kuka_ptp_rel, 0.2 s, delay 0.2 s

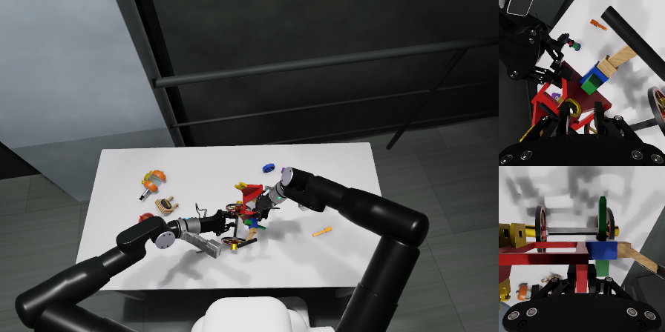R joints 116 30 -128 -89 -102 -22 -47, 422 -43 197, -8 47 -88, -99 5 12, 12. L joints -105 64 125 -117 -17 -10 -18, 392 38 212, 25 -82 -52, -65 26 -71, 24. Camera 50 -2 1277, 46 -3 -89, -6 -100 0

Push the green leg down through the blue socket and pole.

R: PTP_REL {A1 -0.52, A2 0.76, A3 -0.02, A4 0.64, A5 -4.42, A6 7.28, A7 -1.90}
R: GRIP(0.0)
L: PTP_REL {A1 -1.13, A2 0.04, A3 -1.43, A4 -2.82, A5 -7.51, A6 8.27, A7 0.04}
L: GRIP(24.3)
